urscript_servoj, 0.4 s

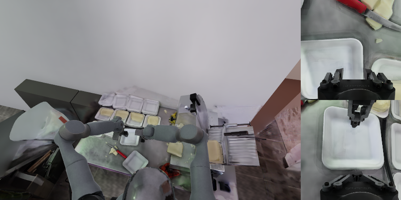R joints -153 -91 76 71 77 -27 -8, 571 111 20, 32 29 -90, 95 -5 32, 0. L joints 146 53 -68 -82 36 -28 24, 575 247 21, 23 -5 -97, 10 99 -3, 46. Camera -71 0 1248, 66 4 -75, 8 -100 2
servoj([-2.6748, -1.5925, 1.3312, 1.2365, 1.3394, -0.4722, -0.1376]) # right
rq_move(255) # right
servoj([2.5486, 0.9221, -1.1880, -1.4373, 0.6367, -0.4805, 0.4273]) # left
rq_move(140) # left

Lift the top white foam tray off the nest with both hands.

servoj([-2.6934, -1.5504, 1.3600, 1.2663, 1.2973, -0.4824, -0.1367]) # right
servoj([2.5338, 0.9383, -1.1477, -1.4247, 0.6327, -0.4687, 0.3923]) # left
rq_move(141) # left
